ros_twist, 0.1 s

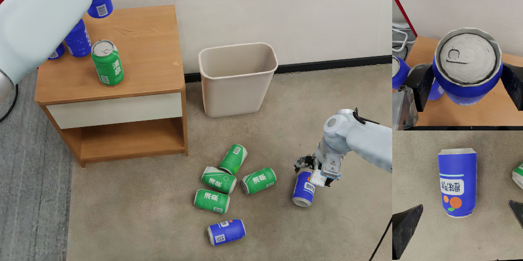R 463 -447 128, 2 1 -100, 50 87 2, 94. L 835 118 663, 72 16 -67, 21 -98 0, 66. Camera 86 1 1193, 50 -9 -86, -17 -98 0

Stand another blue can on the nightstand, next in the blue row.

right_twist: {linear: {x: -0.003, y: -0.002, z: 0.002}, angular: {x: 0.00, y: 0.00, z: 0.00}}
right_gripper: {position: 0.093}
left_twist: {linear: {x: -0.001, y: 0.005, z: 0.005}, angular: {x: 0.05, y: 0.00, z: 0.00}}
left_gripper: {position: 0.025}
